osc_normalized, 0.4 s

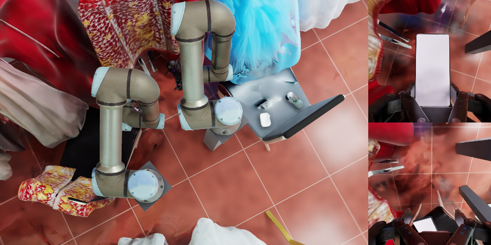R 331 -194 658, 4 38 -93, -97 24 5, 87. L 376 6 588, 1 -13 -99, -100 -7 0, 69. Camera -143 136 2888, 12 -11 -99, -66 -76 0

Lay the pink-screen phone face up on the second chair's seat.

[0.048, 0.199, 0.077, 0.035, -0.065, 0.113, -1.00, -0.095, -0.213, 0.069, -0.001, 0.000, -0.250, 0.34]
